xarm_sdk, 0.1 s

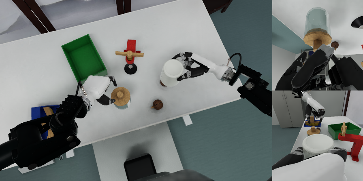R 406 -227 169, 0 97 -26, 100 -1 -4, 70, tips -18 123 190, -11 196 186, -25 143 149, -46 147 143, -68 151 138. L 386 16 141, -23 -60 -76, 94 -35 0, 51, tips 43 108 189, 43 193 192, 49 130 148, 69 135 140, 89 138 129. Camera 191 -17 810, 26 -7 -96, -26 -96 0
right.set_servo_cartesian([405.5, -227.5, 168.8, -171.9, -75.0, 81.8])
right.set_gripper_position(629)
right.move_thumb(-18.2, 122.6, 190.3)
right.move_index(-11.3, 196.3, 185.8)
right.move_middle(-24.9, 142.5, 149.0)
right.move_ring(-46.3, 147.4, 143.3)
right.move_little(-67.7, 150.8, 138.2)
left.set_servo_cartesian([385.9, 15.8, 140.8, -179.8, 40.1, 69.7])
left.set_gripper_position(448)
left.move_thumb(43.3, 108.3, 189.4)
left.move_index(42.6, 193.3, 192.0)
left.move_middle(49.3, 130.4, 148.4)
left.move_ring(69.3, 134.6, 140.2)
left.move_little(89.3, 137.9, 129.4)

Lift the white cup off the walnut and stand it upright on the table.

right.set_servo_cartesian([418.1, -249.7, 192.2, -168.6, -64.8, 80.2])
right.set_gripper_position(550)
left.set_servo_cartesian([385.7, 15.9, 140.7, -179.7, 40.1, 69.7])
left.set_gripper_position(421)
left.move_thumb(43.3, 108.2, 189.4)
left.move_index(42.6, 193.4, 191.9)
